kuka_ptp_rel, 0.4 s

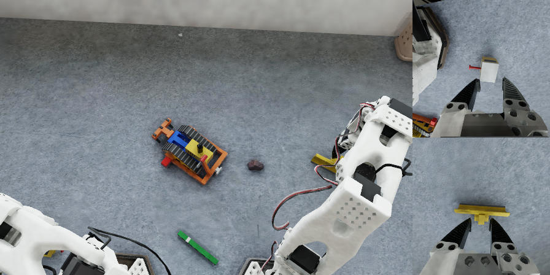R joints 33 29 -19 80 101, 205 -245 46, -1 0 -100, 44 90 -1, 20. L joints -67 -35 49 75 23, 54 237 64, 1 2 -100, 9 100 2, 33. Camera -2 0 553, 41 -1 -91, 3 -100 3

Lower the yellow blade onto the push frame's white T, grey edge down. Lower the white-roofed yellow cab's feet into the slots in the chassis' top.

R: GRIP(19.0)
L: PTP_REL {A1 -0.05, A2 -0.62, A3 0.43, A4 -0.28, A5 -0.18}
L: GRIP(33.1)
